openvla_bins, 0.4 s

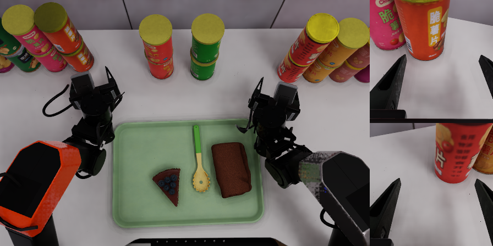R 239 -92 831, 30 -81 50, 95 29 -9, 81. L -243 -120 838, -30 -81 50, 95 -30 9, 81. Camera 845, 0 -24 -97

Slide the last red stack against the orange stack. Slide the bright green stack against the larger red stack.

92 138 125 124 118 97 226 161 144 124 125 136 158 227
